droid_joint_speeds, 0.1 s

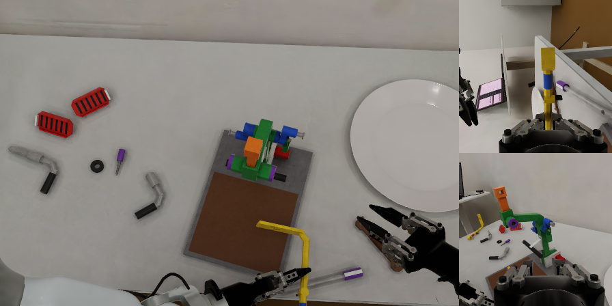R joints -24 -2 -51 113 73 17 -20, 419 -209 221, 58 72 -37, 73 -67 -16, 33. L joints 9 -57 91 -96 36 28 -26, 349 -121 79, 45 -85 -26, -5 26 -96, 12. Camera 113 -1 1092, 42 3 -91, 8 -100 0

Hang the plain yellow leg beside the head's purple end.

[0.00, 0.00, 0.00, 0.00, 0.00, 0.00, 0.00, 0.61, 0.43, 0.12, -0.58, 0.04, -0.25, -0.29, -0.10, 1.00]
